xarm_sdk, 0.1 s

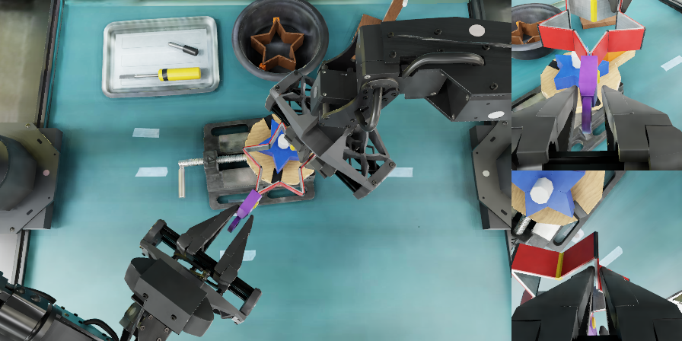R -16 -57 211, -10 14 -99, -73 -68 -2, 3. L -89 31 191, 79 -54 -29, -57 -82 -2, 18. Camera -139 0 674, 23 2 -97, 0 -100 -2
right.set_servo_cartesian([-16.1, -56.6, 211.2, -178.9, 9.9, -46.8])
right.set_gripper_position(30)
left.set_servo_cartesian([-88.6, 31.2, 191.0, -175.8, -73.1, -38.9])
left.set_gripper_position(197)

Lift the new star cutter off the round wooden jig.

right.set_gripper_position(0)
left.set_servo_cartesian([-88.6, 31.2, 191.0, -175.8, -73.0, -38.8])
left.set_gripper_position(400)
